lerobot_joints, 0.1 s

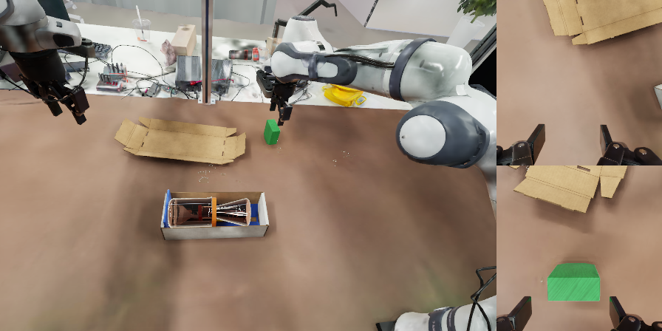R joints 17 55 5 -57 -4 112 -79, 729 -253 128, -1 0 -100, 98 18 -1, 85. L joints -23 1 2 -119 1 120 4, 515 341 281, 0 0 -100, -41 -91 0, 64. Camera 3 2 717, 63 -16 -76, -9 -99 13
{"right_j1.pos": 16.9, "right_j2.pos": 55.0, "right_j3.pos": 5.4, "right_j4.pos": -57.1, "right_j5.pos": -4.3, "right_j6.pos": 111.8, "right_j7.pos": -79.4, "right_grip.pos": 97, "left_j1.pos": -22.5, "left_j2.pos": 0.6, "left_j3.pos": 1.7, "left_j4.pos": -119.4, "left_j5.pos": 0.8, "left_j6.pos": 120.2, "left_j7.pos": 3.5, "left_grip.pos": 73}

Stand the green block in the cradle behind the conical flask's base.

{"right_j1.pos": 17.7, "right_j2.pos": 55.2, "right_j3.pos": 4.6, "right_j4.pos": -56.7, "right_j5.pos": -4.5, "right_j6.pos": 111.9, "right_j7.pos": -79.2, "right_grip.pos": 97, "left_j1.pos": -22.5, "left_j2.pos": 0.6, "left_j3.pos": 1.7, "left_j4.pos": -119.4, "left_j5.pos": 0.8, "left_j6.pos": 120.2, "left_j7.pos": 3.5, "left_grip.pos": 74}
